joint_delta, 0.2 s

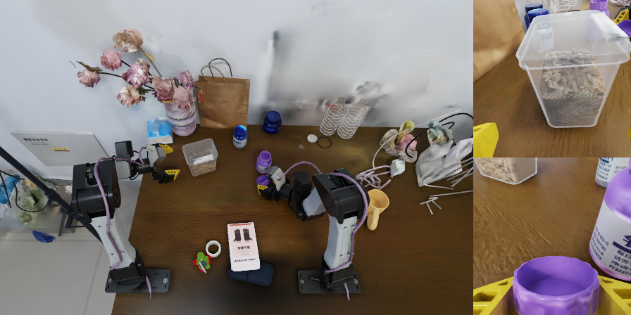R joints 15 118 30 62 -34 -16, 364 -116 21, 57 73 -37, 79 -61 1, 48. L joints 12 116 59 2 71 58, 418 240 85, 38 -89 -26, -92 -37 -7, 94. Camera -141 16 977, 54 -2 -84, 0 -100 3

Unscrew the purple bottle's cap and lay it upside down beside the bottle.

R500501502503501501463 L493513502476515497501
